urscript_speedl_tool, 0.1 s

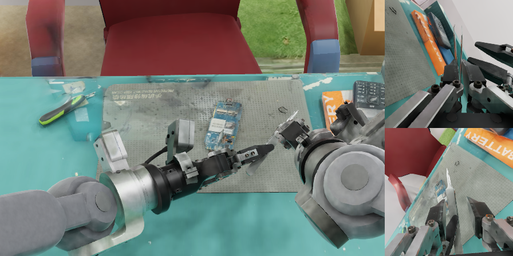R 142 730 683, -11 58 80, 66 65 -38, 30. L 111 754 682, 87 10 49, 35 -82 -45, 8. Camera 844, 0 72 69, 100 0 0

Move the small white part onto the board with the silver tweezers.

speedl(in_tool([-0.097, -0.026, -0.063, 0.13, -0.09, -0.59]), a=5) # right
rq_move(168) # right
speedl(in_tool([0.049, -0.072, -0.142, 0.15, -0.34, 0.43]), a=5) # left
rq_move(236) # left
